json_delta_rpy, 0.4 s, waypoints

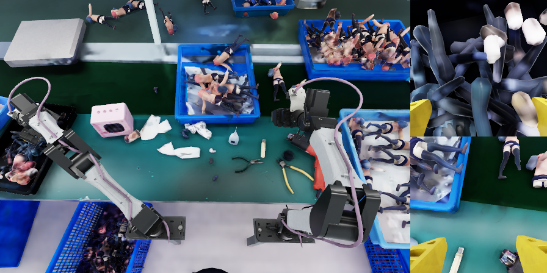R 386 -239 177, 68 13 -72, 18 -98 -1, 67. L 374 756 57, 22 60 -77, 94 -34 0, 93. Camera -96 46 890, 47 2 -88, 2 -100 -1

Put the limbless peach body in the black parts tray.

{"right": {"rotation": {"roll": -0.1, "pitch": -0.1, "yaw": 0.0}}, "left": {"position": {"x": -59.5, "y": -81.7, "z": 67.2}, "rotation": {"roll": 5.8, "pitch": -5.0, "yaw": 0.0}, "grip": 1.00}}
